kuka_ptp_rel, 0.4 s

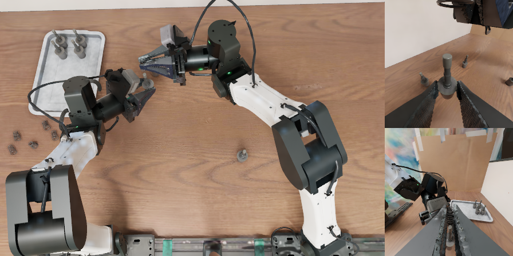R joints 30 125 89 40 -66 2, 403 149 259, -9 100 1, 100 9 1, 15. L joints 6 94 41 23 53 23, 398 163 150, 61 -73 -31, -76 -65 1, 26. Camera 24 24 895, 33 3 -94, -1 -100 -3

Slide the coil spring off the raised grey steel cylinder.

R: PTP_REL {A1 0.84, A2 1.07, A3 -5.83, A4 11.32, A5 4.02, A6 24.44}
R: GRIP(9.0)
L: PTP_REL {A1 11.89, A2 5.59, A3 3.25, A4 2.75, A5 -1.26, A6 -0.60}
L: GRIP(15.4)
